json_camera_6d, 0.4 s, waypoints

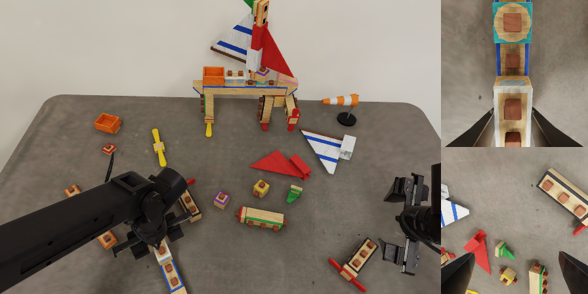R 328 146 581, -3 20 98, -27 94 -20, 75. L -139 224 664, -3 61 79, 88 -37 31, 31. Camera 716, 1 -65 -76
{"right": {"position": [0.328, 0.146, 0.581], "rotation": [0.962, 0.271, -0.027, -0.271, 0.941, -0.202], "gripper": 0.075}, "left": {"position": [-0.139, 0.224, 0.664], "rotation": [-0.479, -0.703, 0.525, 0.877, -0.366, 0.311], "gripper": 0.031}}

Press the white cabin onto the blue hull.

{"right": {"position": [0.328, 0.146, 0.581], "rotation": [0.962, 0.271, -0.027, -0.271, 0.941, -0.201], "gripper": 0.077}, "left": {"position": [-0.140, 0.227, 0.665], "rotation": [-0.459, -0.676, 0.576, 0.888, -0.336, 0.313], "gripper": 0.000}}
